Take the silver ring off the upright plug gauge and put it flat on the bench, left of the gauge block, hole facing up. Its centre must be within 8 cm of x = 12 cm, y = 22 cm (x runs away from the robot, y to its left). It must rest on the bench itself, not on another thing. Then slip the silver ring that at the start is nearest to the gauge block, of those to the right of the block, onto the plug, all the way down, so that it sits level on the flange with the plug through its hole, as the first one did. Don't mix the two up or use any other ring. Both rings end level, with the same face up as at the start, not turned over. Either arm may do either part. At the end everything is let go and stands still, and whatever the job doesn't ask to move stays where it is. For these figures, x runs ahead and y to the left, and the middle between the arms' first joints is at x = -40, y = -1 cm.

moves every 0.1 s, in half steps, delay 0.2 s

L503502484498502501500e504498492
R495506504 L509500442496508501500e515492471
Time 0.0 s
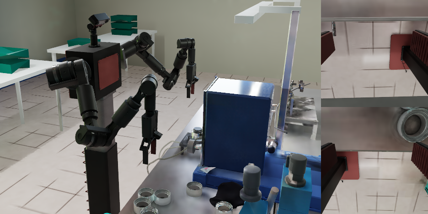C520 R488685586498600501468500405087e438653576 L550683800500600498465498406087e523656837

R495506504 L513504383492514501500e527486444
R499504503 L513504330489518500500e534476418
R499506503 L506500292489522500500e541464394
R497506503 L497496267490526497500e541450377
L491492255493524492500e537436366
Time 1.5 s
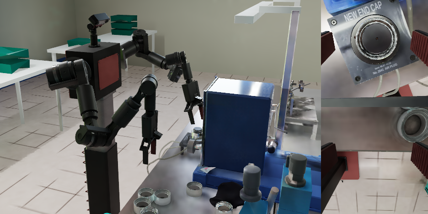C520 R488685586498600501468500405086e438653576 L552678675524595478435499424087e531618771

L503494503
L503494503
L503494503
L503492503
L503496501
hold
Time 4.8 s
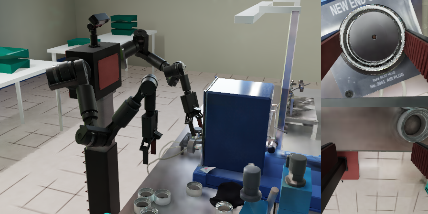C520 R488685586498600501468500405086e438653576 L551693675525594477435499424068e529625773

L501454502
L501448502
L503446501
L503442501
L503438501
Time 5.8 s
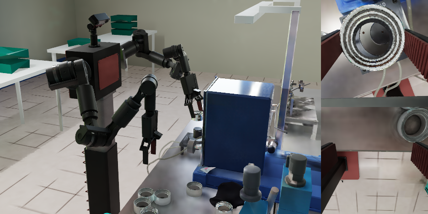C520 R488685586498600501468500405086e438653576 L550668683526594478435500424068e534615774

L500488513
hold
hold
L506512506498498501490e505510513
L527546527e512532547
L549586555496496499490e520556586
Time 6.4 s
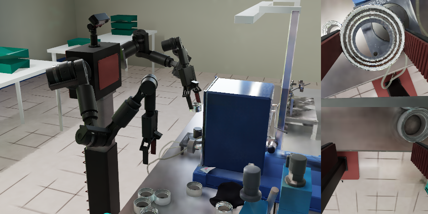C520 R488685586498600501468500405086e438653576 L549662693525594478435500424068e538616783

L558620585496494499490e519572625
L553642613e511572649
L537648633e499564662
L517640643504500499490e487548664
L496622637506502500490e478530646
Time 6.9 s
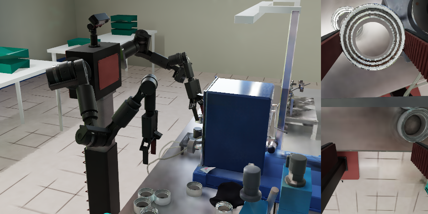C520 R488685586498600501468500405086e438653576 L560688711526593475437497422068e541629807

L487590611505504502490e477514614
L488554572e485504571
L496520531e494500530
L500504506
hold
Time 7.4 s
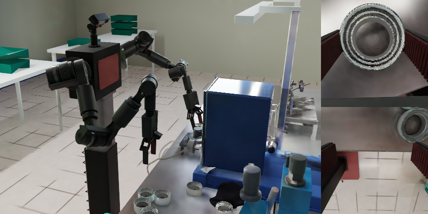C520 R488685586498600501468500405086e438653576 L559712737525594478435500424068e537636836

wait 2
L500508500
L500518500501502497490
L500520500
L500514500
L500508500500500500519
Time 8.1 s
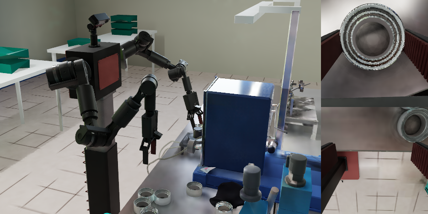C520 R488685586498600501468500405086e438653576 L559713737526594478435500424068e537636837

L500502500500500500519
L500500500500500500517
L500500500500500500508
hold
hold
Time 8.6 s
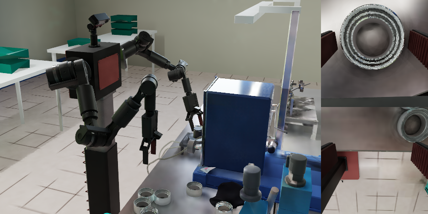C520 R488685586498600501468500405086e438653576 L559715737526594478435501424083e536637837

hold
L498474501
L496450501
L493426505
L492412507
L488414526
L485420541e502484525
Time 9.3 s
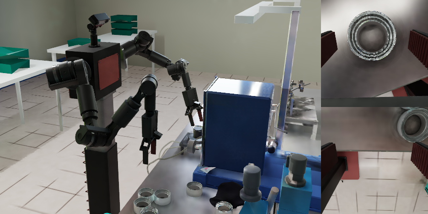C520 R488685586498600501468500405086e438653576 L558704738526594478435500424083e538634837

L492454526e497498516
L498488507
hold
hold
hold
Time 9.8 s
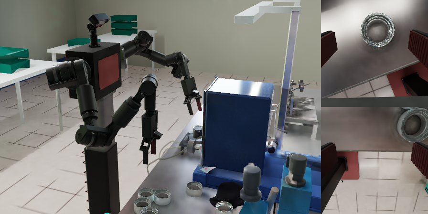C520 R488685586498600501468500405086e438653576 L556691743527594477435500424083e540630839

hold
R506500500500496500500e502498499
R523504500501488497500e503494497
R545512501504480494500e506490494
R565516502506470494500e510486492
R578520504507464491500e514480491
R590526502507460489500e515478488
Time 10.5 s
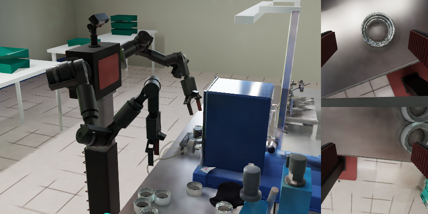C520 R495687587501600503480503402086e439652575 L556691744526594478435500424083e540630839

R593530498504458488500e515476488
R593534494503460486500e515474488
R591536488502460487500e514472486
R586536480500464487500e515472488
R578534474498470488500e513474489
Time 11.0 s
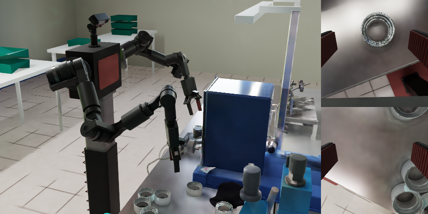C520 R519695586510599509521507403086e443646573 L556691744526594478435500424083e540630839

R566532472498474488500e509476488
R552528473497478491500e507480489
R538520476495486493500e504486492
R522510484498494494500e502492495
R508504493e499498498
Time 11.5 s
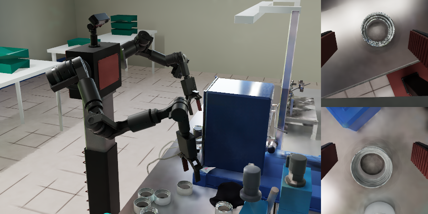C520 R537703580518598510547501412086e446640570 L556691744526594478435500424083e540630839

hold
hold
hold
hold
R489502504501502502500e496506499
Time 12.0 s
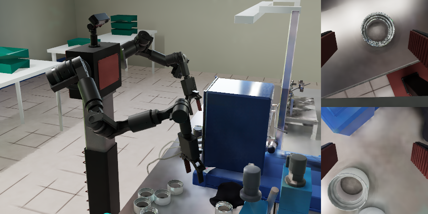C520 R539703579520598510549499413086e445640569 L556691744526594478435500424083e540630839

R461502510501510502500e476524498
R428504511499520504500e451542494
R409504507498524505500e440548494
R411504500495522504500e440544494
R437502497496514501500e456528497
R474502499e480512499
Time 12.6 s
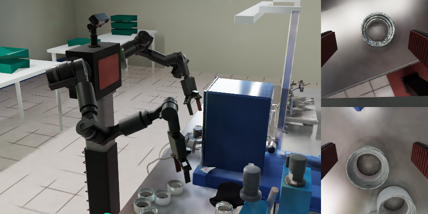C520 R524704580518598507534500406086e437646568 L556691744526594478435500424083e540630839

R496502499
hold
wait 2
R498508501
R498516501
R496520501
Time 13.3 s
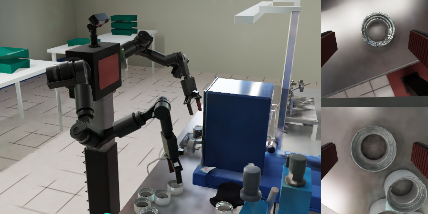C520 R518705580517598505530499405086e432650568 L556691744526594478435500424083e540630839

R496518501
R499516503499502503500
R499516503
R498512501
R500510500
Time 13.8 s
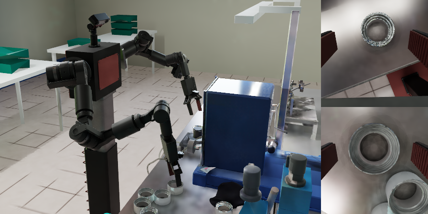C520 R518709580517598504530499405086e430652569 L556691744526594478435500424083e540630839

R500512500
R498512501
R498510501
R500508500
R499508498
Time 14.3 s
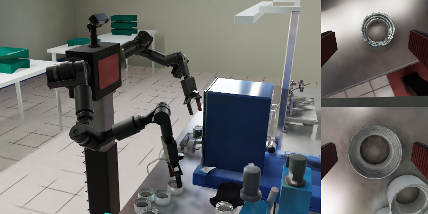C520 R519711580517598504529499404086e430652569 L556691744526594478435500424083e540630839

R499508498
R500508500
R500506500
R498506501
R500506500
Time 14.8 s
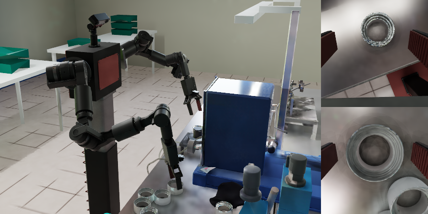C520 R519713580517598504529499404086e429653570 L556691744526594478435500424083e540630839

R500506500
R500504500
R498504501
R499506498
R499506498
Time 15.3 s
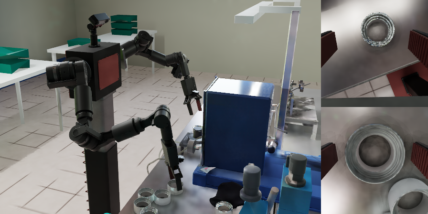C520 R519714580517598504529499404086e429653570 L556691744526594478435500424083e540630839

R500506500
R500506500
R500504500
hold
hold
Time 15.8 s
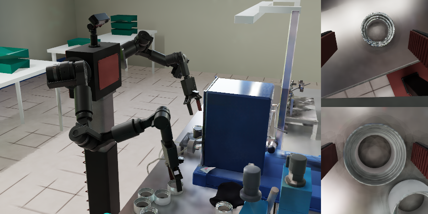C520 R519715580517598504529499404086e429654570 L556691744526594478435500424083e540630839

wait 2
R500502500500500500460
R498502501500500500460
R498500501500500500460
R500500500500500500460
R500500500500500500460
R500500500500500500460
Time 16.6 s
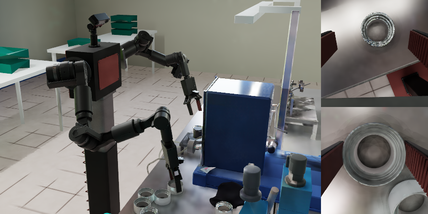C520 R519715580517598504529499404068e429654570 L556691744526594478435500424083e540630839

R498470501
R494442502
R483430529
R478422557
R490428580499508498490
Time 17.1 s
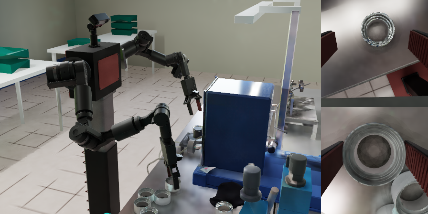C520 R516710582515599504529500404068e430653570 L556691744526594478435500424083e540630839

R505436592501518497490
R514436597501520497490
R512436598499522498490
R514436599499524498490
R512436600499526498490
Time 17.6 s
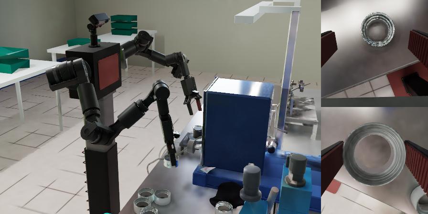C520 R515692603517599502513500401068e442651578 L556691744526594478435500424083e540630839

R512436600499526498490
R513436602501526497490
R513436602501526497490e563456575
R511436600500524500490e561448576
R512434598499520498490
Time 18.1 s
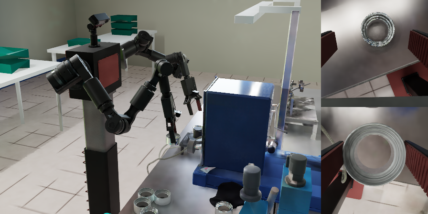C520 R517676628518598497485500401068e459646599 L556691744526594478435500424083e540630839

R511436600499522498490
R510446586500516500490
R508456569500510500490
R503474539e514472522
R500492513e506488498
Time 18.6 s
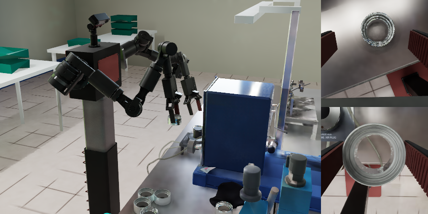C520 R520662651517598494466500406068e471634618 L556691744526594478435500424083e540630839

hold
hold
hold
R506502504e500498500
R523506517503498501490e503492508
R544512533e506486517
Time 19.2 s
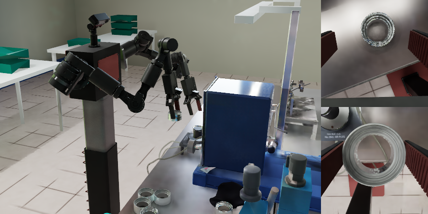C520 R520659655517598494464500407068e473630622 L556691744526594478435500424083e540630839

R559520545503500501490e509478524
R568528552e511474530
R574534552e510470533
R573540548e508470535
R568544541499500498490e508470533
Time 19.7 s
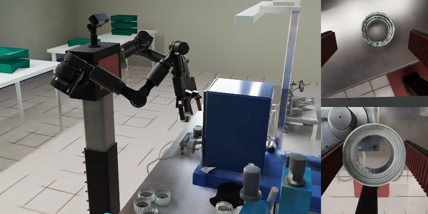C520 R534665665516599496465502407068e475626626 L556691744526594478435500424083e540630839

R561546533497502499490e506472530
R550542522496502499490e504474528
R536530512497500497490e503482520
R520516508e501490510
R507508502e500494506
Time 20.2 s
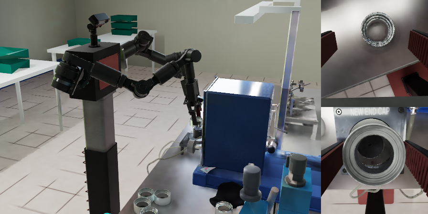C520 R550676673517598494464501407068e476618634 L556691744526594478435500424083e540630839

hold
hold
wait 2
R500508500
R500516500
R500514500
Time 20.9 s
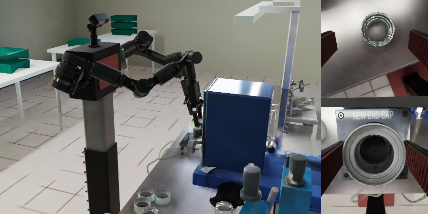C520 R552677674518598494464501407068e476618635 L556691744526594478435500424083e540630839

R499514498
R500516500
R500520500
R500520500
R500520500
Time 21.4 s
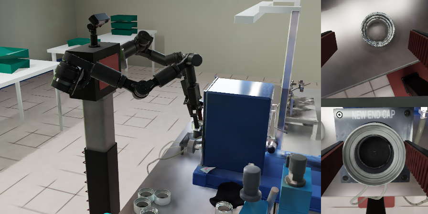C520 R552681674519598494464501407068e476620635 L556691744526594478435500424083e540630839

R498520501
R497518499
R500516500
R500514500
R500514500
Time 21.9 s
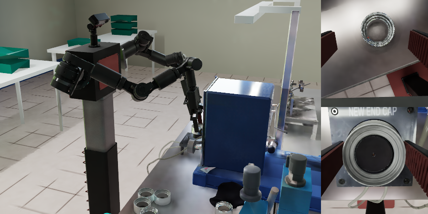C520 R552686674518598494465501407068e475622634 L556691744526594478435500424083e540630839

R500514500
R498512501
R500510500
R500508500
R500508500
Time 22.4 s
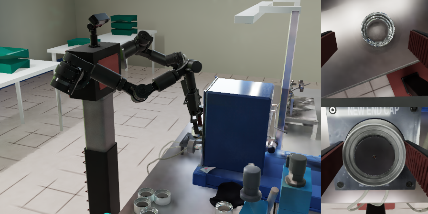C520 R552689674519598494465501406068e474624634 L556691744526594478435500424083e540630839

R499508498
R500508500
R500506500
R500506500
R498506501
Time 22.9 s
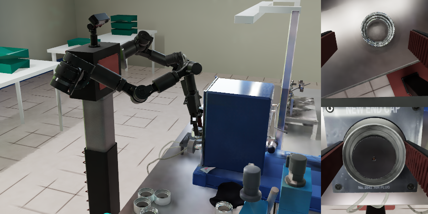C520 R552691674518598494465501406068e474625634 L556691744526594478435500424083e540630839

R500504500
R500504500
R500506500
R500504500
R500504500
